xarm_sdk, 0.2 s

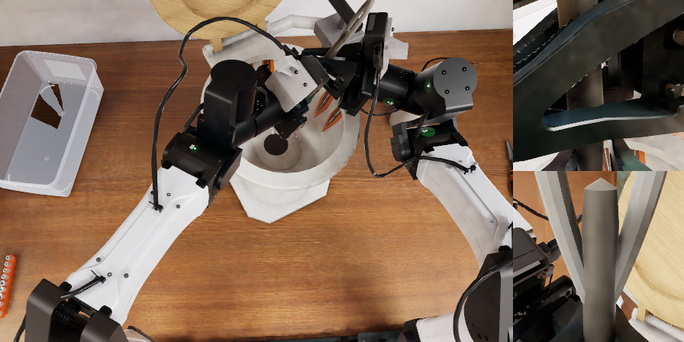R 398 -47 397, 30 94 16, 95 -30 -2, 11. L 398 -62 340, 57 -79 -23, -82 -53 -21, 18. Camera 21 54 901, 38 -3 -92, -5 -100 1
right.set_servo_cartesian([398.0, -46.6, 396.5, -5.5, -80.9, -101.9])
right.set_gripper_position(102)
left.set_servo_cartesian([397.6, -62.1, 339.8, -138.1, -72.1, -97.4])
left.set_gripper_position(163)

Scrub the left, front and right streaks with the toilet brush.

right.set_servo_cartesian([397.8, -46.3, 396.6, -5.1, -80.9, -102.2])
right.set_gripper_position(0)
left.set_servo_cartesian([400.3, -61.1, 341.9, -138.3, -72.6, -96.2])
left.set_gripper_position(0)
